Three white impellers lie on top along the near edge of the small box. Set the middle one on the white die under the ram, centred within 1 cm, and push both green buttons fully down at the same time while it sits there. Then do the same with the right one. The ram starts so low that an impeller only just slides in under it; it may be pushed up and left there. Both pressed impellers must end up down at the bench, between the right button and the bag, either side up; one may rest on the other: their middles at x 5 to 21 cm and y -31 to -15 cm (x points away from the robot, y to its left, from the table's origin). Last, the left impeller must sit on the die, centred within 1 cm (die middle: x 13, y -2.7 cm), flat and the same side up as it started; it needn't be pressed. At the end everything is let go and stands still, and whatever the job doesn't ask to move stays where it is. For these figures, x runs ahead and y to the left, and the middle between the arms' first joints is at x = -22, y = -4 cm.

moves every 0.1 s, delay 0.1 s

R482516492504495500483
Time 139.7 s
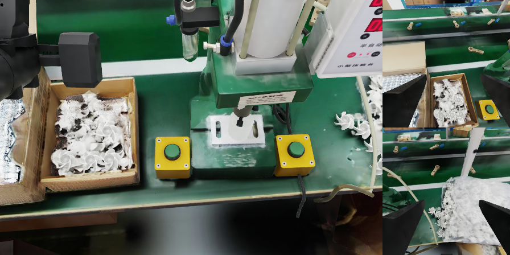C564 R604599323504564577600499496086 L451599330504564576600499497086

R465532484508489501483
R455540481511486502478 L502516494492504504493
R456539481511486502489 L503533488484508507493
R454536483510486502475 L504541484479511509490
R455532486509487501494 L504541484479511509495
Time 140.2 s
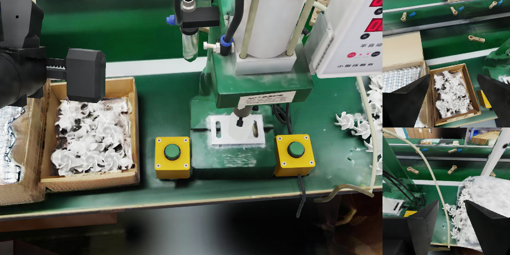C564 R586615314487552584599500516043 L451607326505575566599504489075

R452526491509487502480 L504540485480511510490
R449523494508486502500 L504540485480510510495
R445516500507486503484 L504540484479510509492
R443513503505486502500 L503540484479510509494
R442509506505486502487 L503540484480511509491
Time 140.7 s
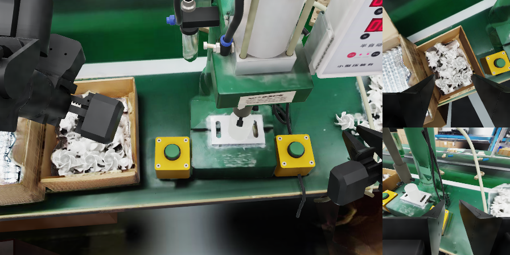C564 R558628311462539584591500541009 L454628317501595531593510466055

R442508507505485503500 L503541484479511510494
R442508507505485503488 L503540484479511510491
R441507506505485503500 L503539484479510509494
R465504504503491501500 L502523490488506505500
R488500502502497501500 L500508497496502502500
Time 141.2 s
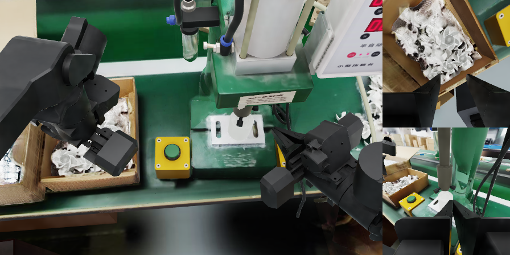C564 R533632314443532576580500560000 L455645310491600501585508448043

hold
hold
hold
hold
R494497505508500506530 L495511503498504497500
R487492511516500512530 L490522506496508494500
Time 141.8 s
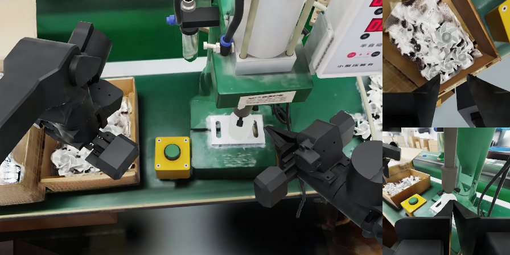C564 R531632314442529576580500561003 L455647310490600499584508446042

R485491513518500513540 L492525505497506495500
R485491513516500512522 L498522502499502498500
R487495514511500508515 L500517500
R487496515508500506500 L500514499
R487497515506500505500 L500511499
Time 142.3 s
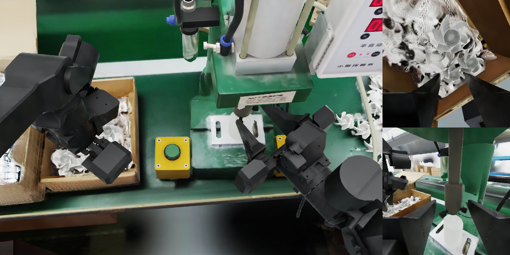C564 R523629322440498580580500560053 L453657311496600497581501441042

R488497515506500504500 L499511500
R493498509503500502468 L499508499499500500474
R498499503501500501468 L500506498498500500474
R500500500500500500481 L502504498498500499487
R499500499500499500495 L503503497499501499490
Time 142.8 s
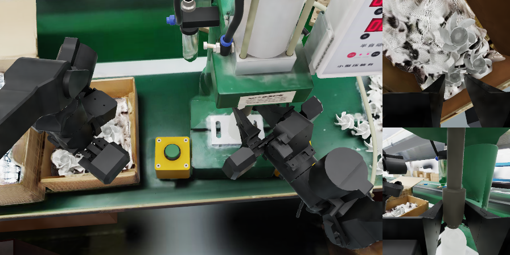C564 R521629326441491580580500559027 L451658312494600499581505442026

R499499499500499500495 L502503496498501499490
R499499500500500500495 L502504496498500499490
R499500499500500500505 L502504496
L503504497
L502504497
L502504497
L503504496
L502504497
L502504497
L502504497
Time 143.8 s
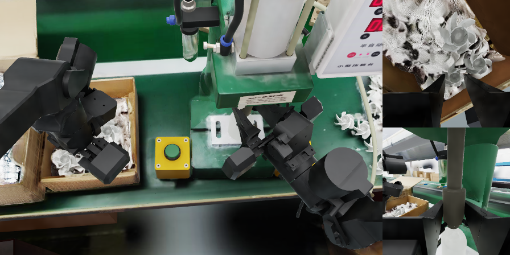C564 R521629326441492580580500559027 L451658312494600499581504442026

L502504496
L502504496
L502504497
L502504497
L502504496
R500495500502500501500 L503499496
R500490500503500502500 L503494497
R500487500504500503500 L503491498
R500485500504500503500 L501488499
R500481501505500504500 L500487500
R500478501506500504500 L501487500
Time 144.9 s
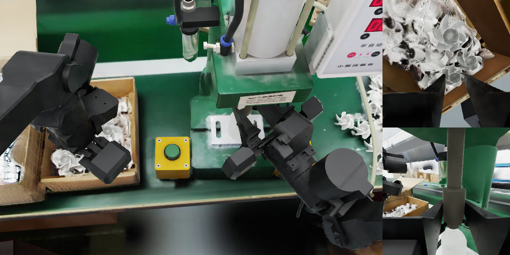C564 R521628326441490580580500559027 L453654311496600496581501441026

R500478500506500504500 L501492500
R499479500506500504500 L500497500
R500478501506500505500
R499477501506500505500
R499478501506500504500
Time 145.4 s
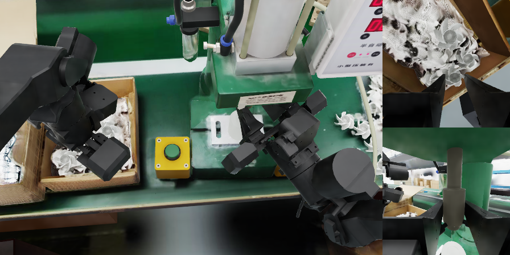C564 R521621326442481579581500559027 L453652311496600496581501441026

R499478501506500504500
R500483501504500503500
R500489501503499502500
R499492501
R500493501
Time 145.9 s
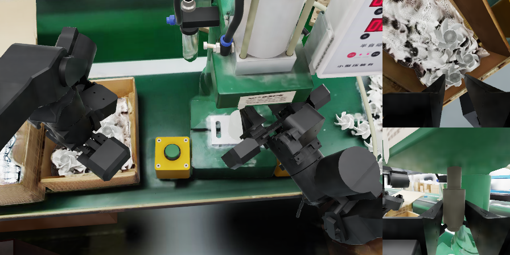C564 R521617326442476578580500559027 L453652311496600496581501441026

R500493501
R500492501
R500493501
R499493500
R500493501
R500493501
R500493501
R499493500
R500493501
R500498501501500502528 L501488500
R500503501501500502528 L503475500
R508506490496500497517 L515475498503500498490
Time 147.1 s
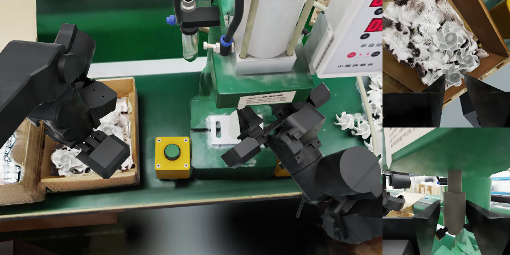C564 R520615326442473577580500561046 L453649311496600497581501441026

R517510481490501492500 L526482496506499496490
R523511479486503491494 L538491494510498493490
R527513482484505491500 L545495492511498492490
R533518488480509490486 L548498491511498491490
R536522491477512489491 L548497491511498491490
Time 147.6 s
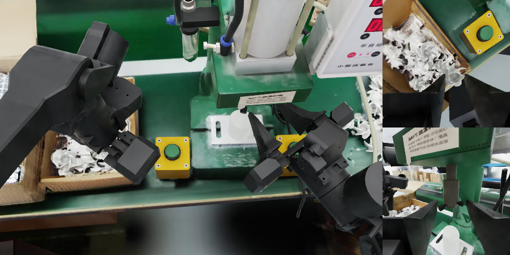C564 R529620317442496582582501558044 L469642308504599510582502443026

R539524492476513488482 L548497491511498491490
R540525491476513488493 L549497492511498492490
R540523491476513488481 L529498495507498495490
R540523491475513488500 L509499498502499498490
R540522491475513489481
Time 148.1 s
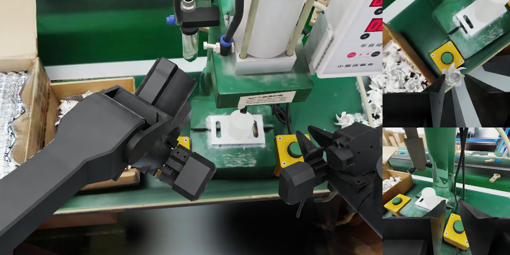C564 R550632311467546582593502536004 L488641305514595526585502447026

R539523490475513488495
R524513495486508493500
R509504499496503498500
hold
hold
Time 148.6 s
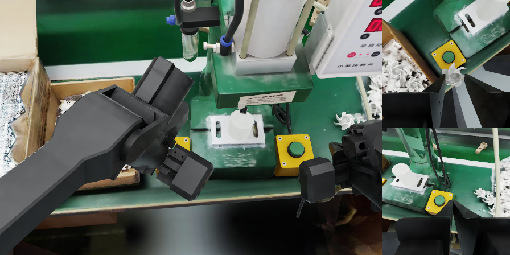C564 R559637309481565573597499526000 L488641305514595526585502447026

R502500501
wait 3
L504507511
L507514522
L507515524
L505514519
L503514510
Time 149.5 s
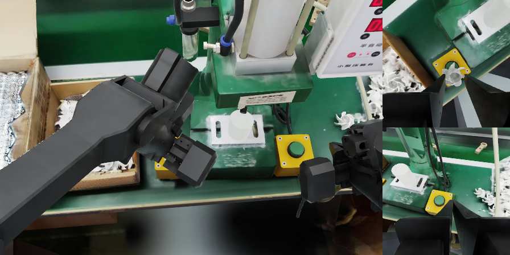C564 R560638309481565574597499525000 L490646312514596526585502447026

L501513504
L500508501500500500531
L500503500500500500531
L500501500500500500521
hold
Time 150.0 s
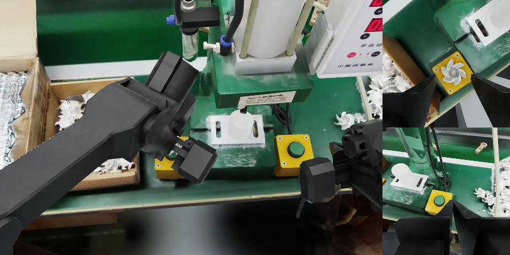C564 R560638309481565574597499525000 L491650314514595526585502447057

hold
hold
L500501501511500493500
L501502501521500486500
L501502501526501482500
L501500502526501481500
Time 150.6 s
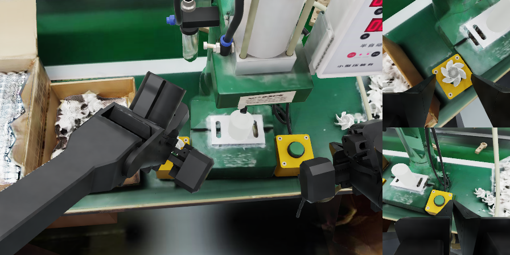C564 R560638309481565574597499525000 L491651314525587543585501447056

L501501500526501482500
L501500501526500482500
L500500500515500489500
L500499500505500496500
hold
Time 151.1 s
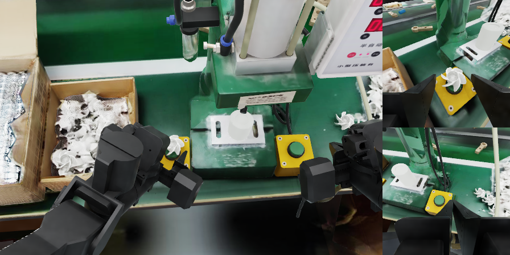C564 R560638309481565574597499525000 L492651315545556570584500446056

hold
hold
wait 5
L502501506
L503501512
L503501509500500500460
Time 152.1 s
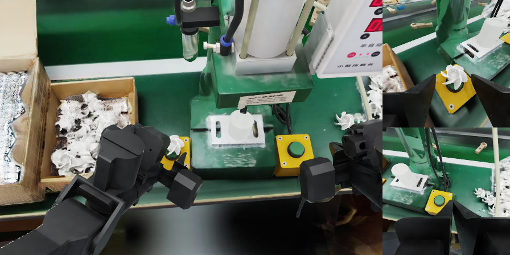C564 R560638309481565574597499525000 L492652316544557569584500446056

L501500503500500500460
L500500500500500500476
L501500501500500500490
L501500501500500500491
L500499500500501500491
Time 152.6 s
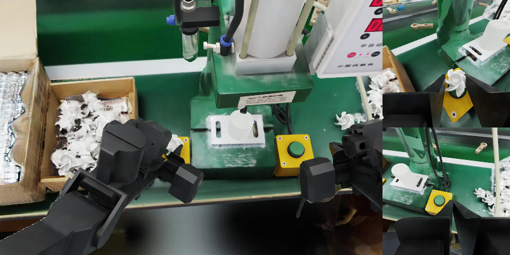C564 R560638309481565574597499525000 L492652317544557569585499447026

L503484499503500498490
L506467498506500497490
L516465498507500496490
L522472497506500496490
L534481497506500496490
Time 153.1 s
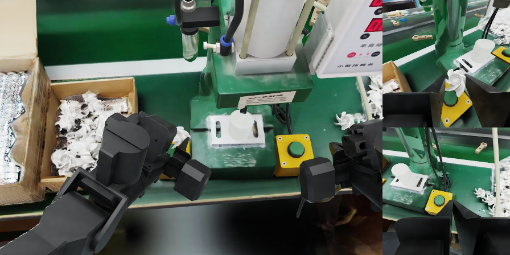C564 R560638309481565574597499525000 L498641317547549573584500446026

L541487497505500496490
L545490496505500496490
L545491496505499496490
L527495498503499498490
L508498500
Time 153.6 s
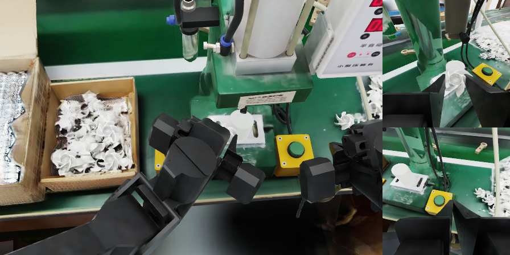C564 R560638309481565574597499525000 L518636315549540577584501446026

hold
hold
hold
L507500509
L513501519
L515500523
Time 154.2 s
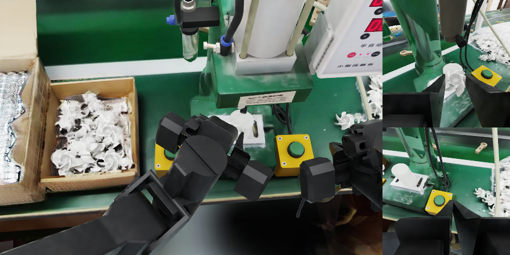C564 R560638309481565574597499525000 L519637318549541577584501446026

L514500521
L510503516
L507506511
L504504506501501500529
L501501502500500500529
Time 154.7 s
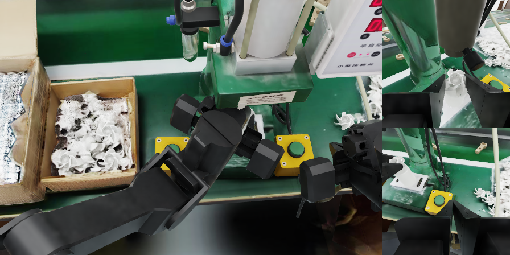C564 R560638309481565574597499525000 L524639326549540577584501446034

L500501500500500500520
hold
hold
hold
hold
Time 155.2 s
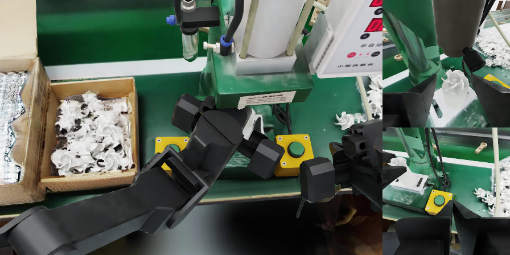C564 R560638309481565574597499525000 L524639326549540577584501446054

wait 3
L492497487
L484495475
L475498474497499502492
L470501480494498504492
R489508508497499499500 L461510490487497508480
R479516516495497498500 L455516497482496510479
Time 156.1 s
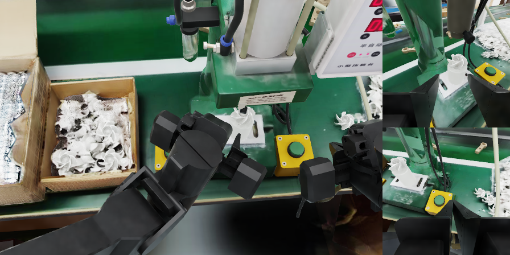C564 R559638310482566573597499525000 L514638317546547576585501447040

R476520518494497499500 L452519501480496511473
R478520517495497499500 L453518501481496511491
R486521511497498499500 L468522501487497508485
R494523505 L483526500493498504500
R498518501 L494521500
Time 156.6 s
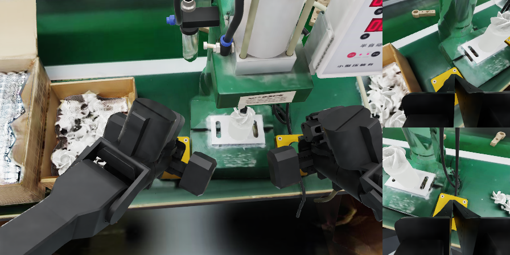C564 R550648317480571567596499529000 L493648316531573560588501453000

R500513500 L498513500
R500508500 L500507500
R500507500 L500507500
R500505499 L500505500
R500505500 L500505500
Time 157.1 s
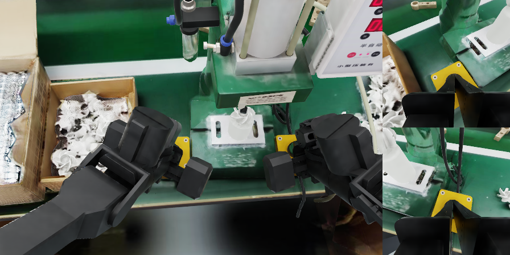C564 R550654317480571567596499530000 L492654316531574560589500454000

R500505499 L500505500
R501506499 L500505499
R500504499 L499505499
R501503499 L499505498
R501503499 L499504498
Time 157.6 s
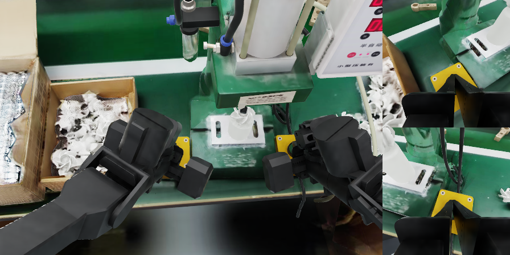C564 R549654317480570568596499529000 L492654316532572561589500454000

R501504499 L499504498
R500503498 L499503499
R500503498 L499503498
R501503499 L499504498
R501503499 L499504498
R501502499 L499504498
R501502499 L499504499
R501503499 L499504498
R501503498 L499504498
R501503498 L499504498
R500502499 L499504498
R500502499 L499503499
R501502499 L499504498
R496486495506496502515 L494487499499500501514
R491470490512492505515 L490471498498500501509
R485465491515491506527 L483469498495495500515
R480467495515491506511 L478479497492490500500
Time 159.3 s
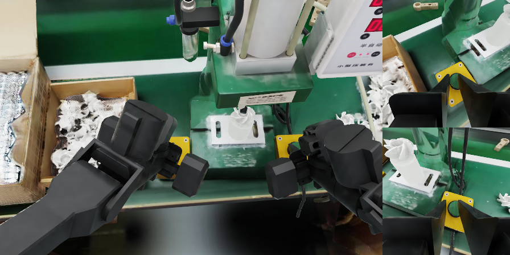C564 R547648315473563573593499536019 L489649316530575559589500455012

R472477500513491506521 L470494494487483501517
R465483503512491506511 L464504491483478501510
R461487505511490506519 L462508490481476501517
R461489506511490505510 L462508491481476501510
R477493504507494503507 L461509490481476502517
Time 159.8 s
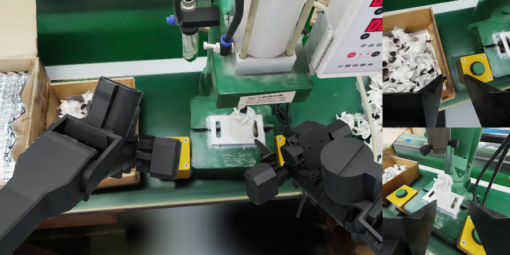C564 R532639315455543578586499550051 L474647312511589544599494487038

R492497501503498502500 L462509490481477502510
L477505494489486501505
L493500499497495500500
hold
hold
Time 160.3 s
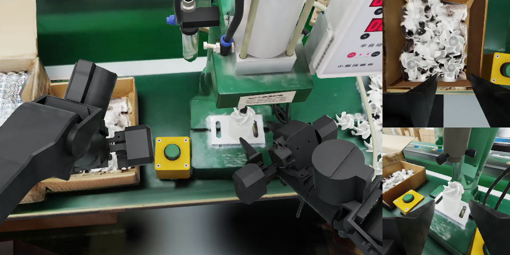C564 R528638316451539578584498554054 L462649308500596527599496514051

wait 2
R495500508 L499510504
R492500517 L497520507
R490499520 L497523508
R490499518 L498520507
R491500516 L499516506
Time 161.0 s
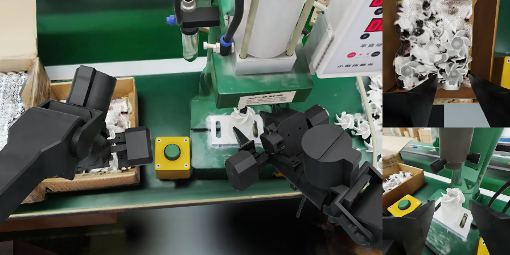C564 R525638322451539578585499553054 L461656311500596528599496514051

R491500514 L500514505
R495500508500500500462 L500508502500500500465
R498499502500500500462 L500503500499500500465
R500500500500500500476 L500500499499500500480
R501500500500500500490 L500500500500501500491
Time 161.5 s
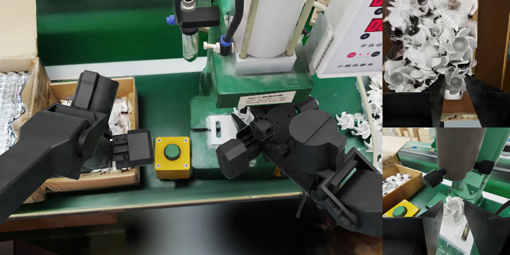C564 R522639326451539578585499553026 L461660312500596527599496514026

R500499500500500500490 L500500500500501500491
R500499500500500500490 L500501499500500500491
R503496495 L500487496
R506491491 L500473491
R515494478 L502466490501502500490
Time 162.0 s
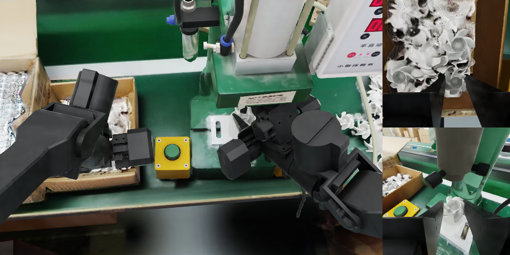C564 R523637324451539578584499554026 L461655311501596527599496513026

R522497468499501499490 L505467491501504500490
R533506468495507497490 L518476495501512500490
R539511474492511496490 L528484498501520500490
R548517481488515495490 L540491501502529500490
R552518486485516494490 L547494504502534500490
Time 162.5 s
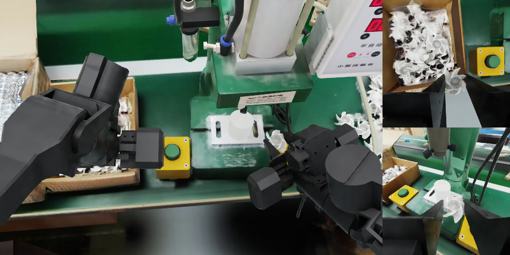C564 R540639311463549579590499543026 L471645309508596528599496488026

R555516496480517494490 L550496504502536501490
R555514504477516494490 L550496504502535501490
R556512508476516495490 L529498502501521500490
R555512508476516495490 L510499501500507500490
R545519507477518497490
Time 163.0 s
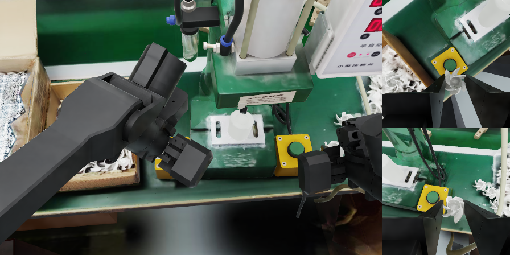C564 R565645312488576564598500517026 L489644310520595523584496446026

R535524505479520498490
R520533503482523500490
R511538502485525501490
R504534500491517501490
R502526500496508501490
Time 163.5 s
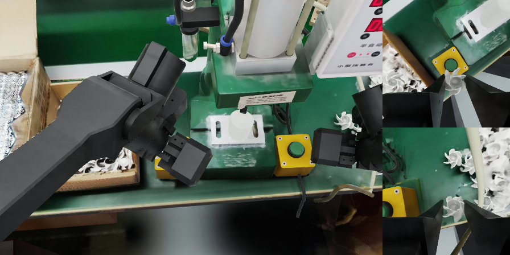C564 R578662314509593536597499477026 L489644310519595523584496447026

R500513500
R500504500
hold
hold
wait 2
R500500500500500500524 L505506508
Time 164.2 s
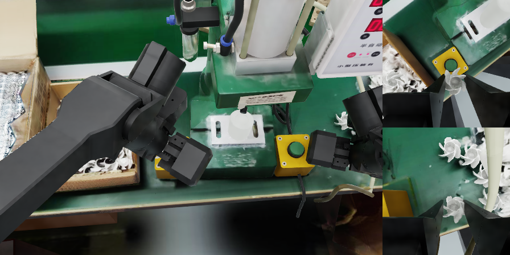C564 R578665314510593535597499477026 L489644310519595523584496447026

R500500500500500500524 L510513516
R500500500500500500517 L509516516
L506514511
L504512505
L501512502
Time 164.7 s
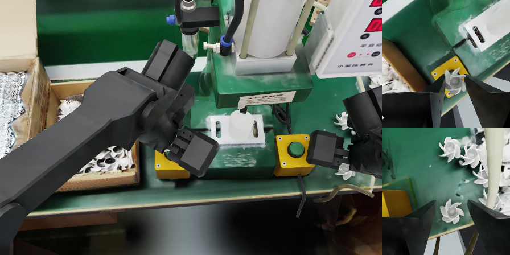C564 R578665314510593535597499477049 L493650316519595523584496446026

R498483500505491499500 L500508500500500500531
R496466499509483499500 L500503499500500500531
R493459498512479499500 L499501499500500500522
R490461498513480499500
R478469494517482500476
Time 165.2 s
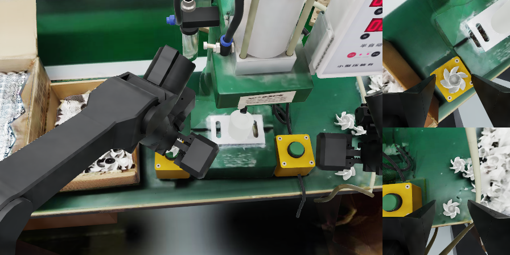C564 R575650313500587550600500501049 L492652316519595523584496446057

R468476491520484502476
R460483488522486503464 L500500499511500493500
R456483488523487503484 L499499498522500487500
R473490493514492502491 L499499497527500484500
R492497498504497500500 L499498498527499484500
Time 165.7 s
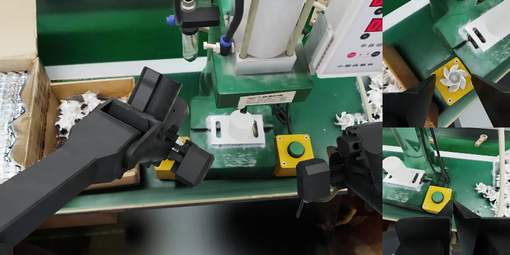C564 R559641309483567573597499524000 L492652316529587541584497446057

L498499497527499484500
L498498497527499484500
L499498498516500491500
L499499499505500497500
hold
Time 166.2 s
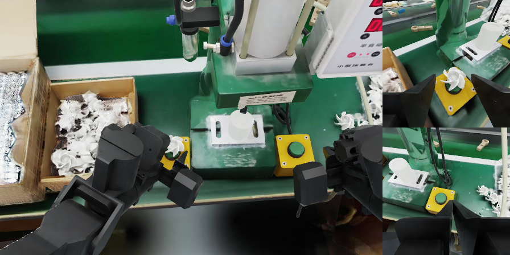C564 R558641309482566573597499525000 L491652314544558569584499446057

hold
hold
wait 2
L503502506
L506502512
L505501509501500500460
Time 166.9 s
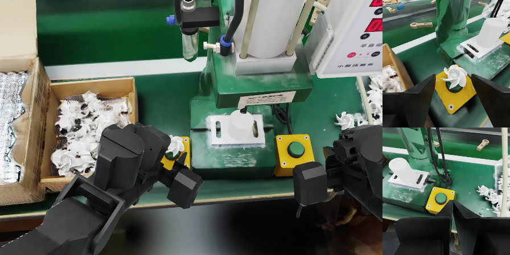C564 R558641309482566573597499525000 L492652317544557569584499446057

L502500503501500500460
L500500501500500500475
L500501500499500500490
L500500500500500500491
L500500500500500500491
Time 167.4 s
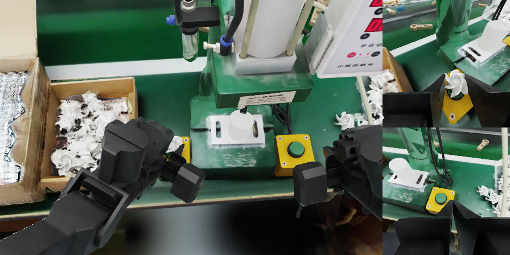C564 R558641309482566573597499525000 L493652318544557569584499446026

L503484499503500499490
L506467498505500496490
L515465498506500495490
L522471498506500496490
L534481496506500497490
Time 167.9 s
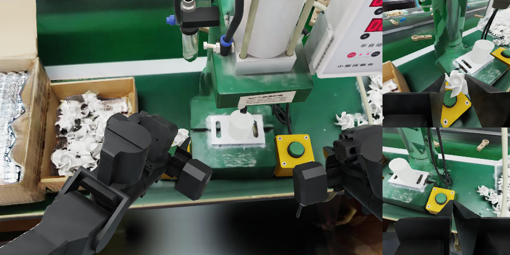C564 R558641309482566573597499525000 L498641317547550573584500446026

L541486496506500496490
L545490495505500496490
L545490496505499496490
L527494498503499498490
L508498500
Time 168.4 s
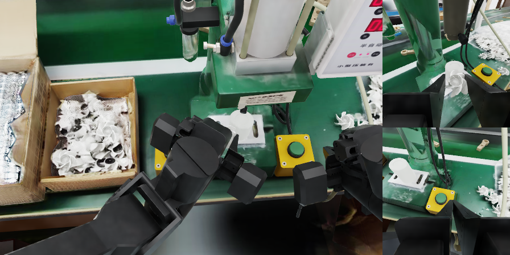C564 R558641309482566573597499525000 L518636315549540577584501446026

hold
hold
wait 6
L506500509
L512501519
L515501523
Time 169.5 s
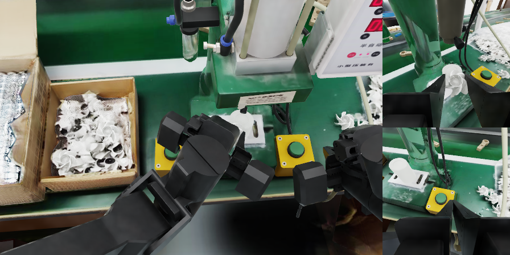C564 R558641309482566573597499525000 L519637318549541577584501446026

L514501523
L510504517
L507506512
L503505505500500500529
L501501501500500500529
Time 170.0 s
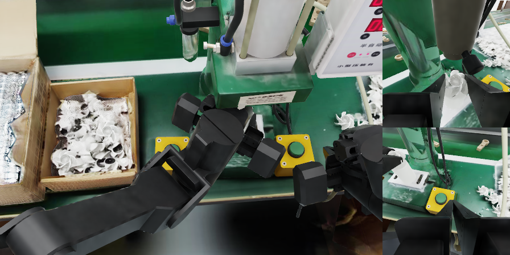C564 R558641309482566573597499525000 L525638326549540577584501446030

L499501500500500500520
hold
hold
hold
hold
